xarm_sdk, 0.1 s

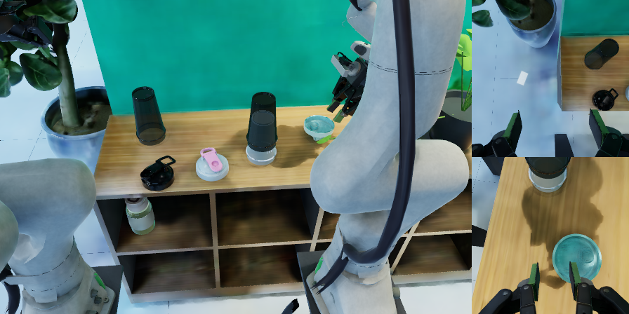R 465 -379 407, -5 52 -85, 99 16 4, 42. L 350 366 691, 50 1 -86, 3 -100 1, 88. Camera -427 -18 1092, 73 -6 -68, -8 -100 0
right.set_servo_cartesian([464.5, -379.3, 406.5, 177.0, -31.7, 100.8])
right.set_gripper_position(407)
left.set_servo_cartesian([350.1, 366.5, 691.0, 179.6, -30.3, 2.1])
left.set_gripper_position(850)

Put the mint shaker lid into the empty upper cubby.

right.set_servo_cartesian([467.0, -384.6, 398.6, 178.1, -31.6, 100.4])
right.set_gripper_position(409)
